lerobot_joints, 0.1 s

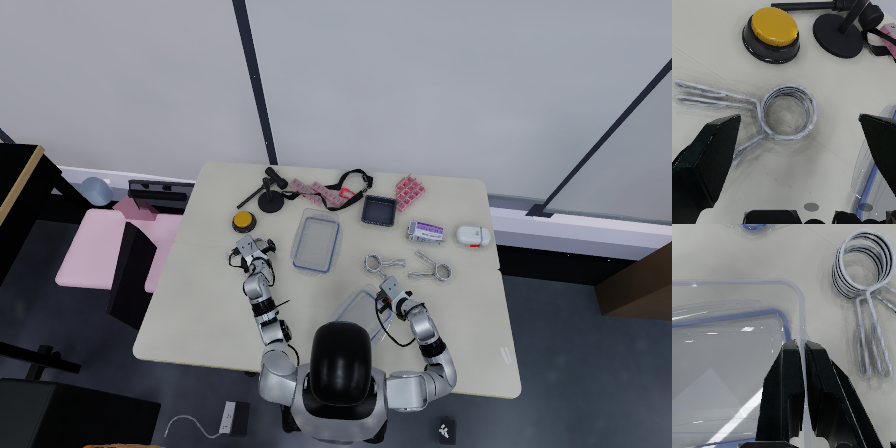R joints -22 -40 5 -31 27 72 30, 293 -107 67, 52 55 -66, 72 -70 -2, 3. L joints -47 16 34 9 -22 65 22, 417 287 86, 78 26 -57, 47 -84 26, 82. Camera -98 10 1175, 49 3 -87, 6 -100 1
{"right_j1.pos": -22.1, "right_j2.pos": -39.6, "right_j3.pos": 4.8, "right_j4.pos": -31.0, "right_j5.pos": 27.1, "right_j6.pos": 71.9, "right_j7.pos": 29.6, "right_grip.pos": 4, "left_j1.pos": -47.4, "left_j2.pos": 15.5, "left_j3.pos": 33.6, "left_j4.pos": 8.8, "left_j5.pos": -22.0, "left_j6.pos": 64.8, "left_j7.pos": 21.6, "left_grip.pos": 100}

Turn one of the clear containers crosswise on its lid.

{"right_j1.pos": -15.7, "right_j2.pos": -36.0, "right_j3.pos": -4.1, "right_j4.pos": -37.8, "right_j5.pos": 27.7, "right_j6.pos": 80.5, "right_j7.pos": 23.5, "right_grip.pos": 0, "left_j1.pos": -47.4, "left_j2.pos": 15.5, "left_j3.pos": 33.6, "left_j4.pos": 8.8, "left_j5.pos": -22.0, "left_j6.pos": 64.8, "left_j7.pos": 21.6, "left_grip.pos": 100}
